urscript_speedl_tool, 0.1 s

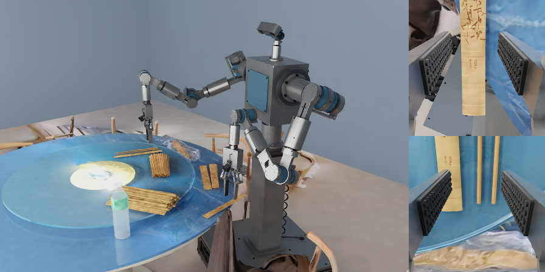R -313 781 2079, 2 100 0, -34 1 94, 47. L 117 840 1538, -4 99 -13, -72 6 69, 44. Camera 850, 0 34 94, 100 0 0

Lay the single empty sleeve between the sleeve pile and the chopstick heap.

speedl(in_tool([-0.043, -0.004, -0.067, 0.00, 0.00, 0.00]), a=5) # right
rq_move(36) # right
speedl(in_tool([-0.029, 0.003, 0.060, -0.03, 0.03, 0.03]), a=5) # left
rq_move(129) # left
